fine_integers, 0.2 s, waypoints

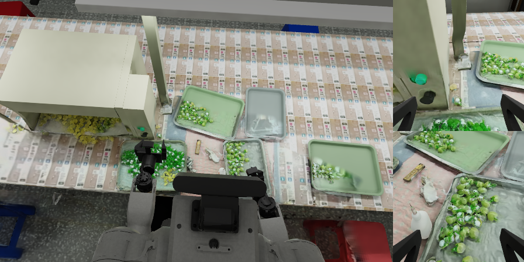R 356 -166 135, 78 33 -52, 39 -92 -1, 82. L 453 252 194, 95 0 -31, 0 -100 -2, 89. Camera 40 46 1297, 40 1 -92, 7 -100 2
35644,-16625,13529,-25309,-4993,-14119,8220,45313,25234,19409,-25353,171,-18352,8919

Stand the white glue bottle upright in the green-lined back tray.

32171,-13187,11591,-24976,-7134,-12618,8033,45324,25234,19422,-25350,171,-18355,8919
